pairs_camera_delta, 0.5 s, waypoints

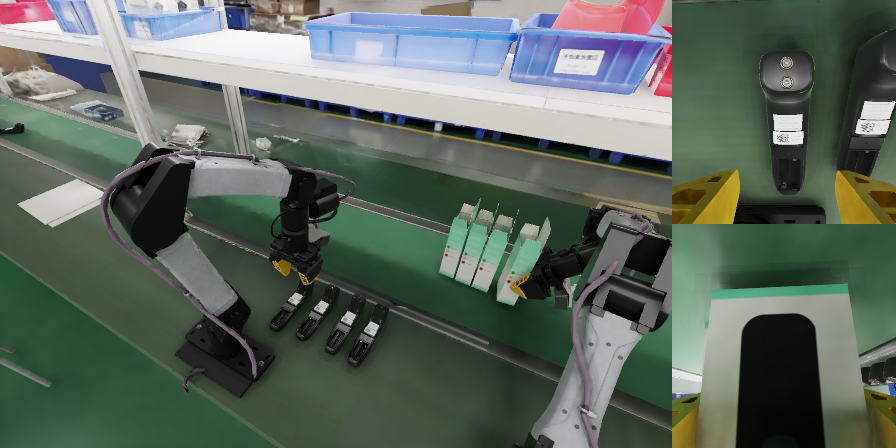R 430 128 778, -66 39 64, -43 51 -75, 66. L -90 115 743, -5 82 56, 86 32 -40, 47. Camera 636, 0 -80 -61

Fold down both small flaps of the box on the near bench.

R: position x=-33 y=+14 z=-59 rotation rx=+1.4 ry=+0.6 rz=-1.4 grip=-2 | L: position x=+12 y=-42 z=-40 rotation rx=+2.5 ry=+13.6 rz=+1.8 grip=+4
